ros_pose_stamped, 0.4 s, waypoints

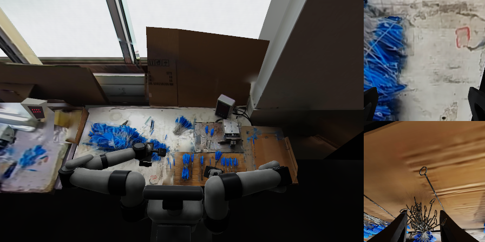R 274 -204 20, 47 -16 -87, 31 95 -1, 32. L 308 185 124, 1 2 -100, -100 0 -1, 89. Camera -159 -39 1229, 55 3 -83, 2 -100 -2
right_pose: {position: {x: 0.2742, y: -0.2040, z: 0.0196}, orientation: {x: 0.151, y: 0.955, z: -0.045, w: 0.251}}
right_gripper: {position: 0.0316}
left_pose: {position: {x: 0.3080, y: 0.1850, z: 0.1240}, orientation: {x: -0.708, y: 0.706, z: 0.002, w: 0.010}}
left_gripper: {position: 0.0893}

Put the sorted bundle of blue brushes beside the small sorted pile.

right_pose: {position: {x: 0.3039, y: -0.1767, z: 0.0835}, orientation: {x: 0.147, y: 0.955, z: -0.035, w: 0.254}}
right_gripper: {position: 0.0000}
